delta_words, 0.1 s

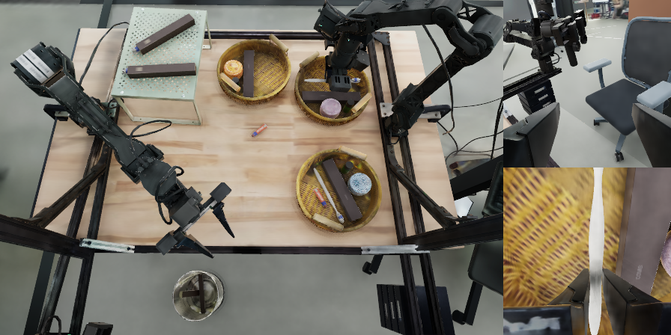R 245 797 590, -13 99 -1, -1 -1 -100, 9. L -64 640 64, 70 20 -69, -72 11 -69, 55. Camera 854, 0 94 34, 100 0 0

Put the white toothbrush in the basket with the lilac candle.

R left 1 down 22 tipaway 0 close 9 L right 0 tipaway 0 open 1
